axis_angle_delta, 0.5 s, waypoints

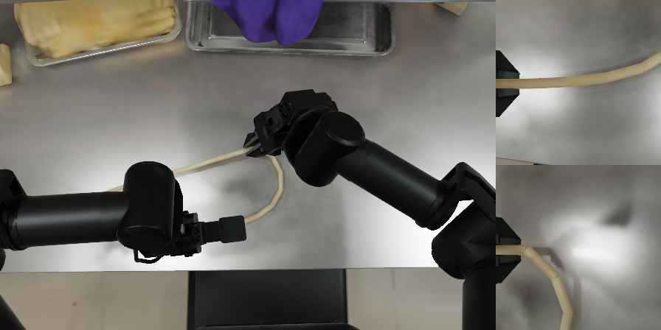R 387 31 59, -16 49 -86, -95 -32 -1, 10. L 204 159 34, 7 -3 -100, -99 -13 -6, 10. Camera 193 2 917, 18 4 -98, 0 -100 -4

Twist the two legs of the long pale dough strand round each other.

right position: 0.8 0.2 0.7; rotation: 0.73 -0.34 0.59 27.7; gripper: 0.8
left position: 3.0 8.6 0.8; rotation: 0.15 0.24 -0.96 9.7; gripper: 0.8
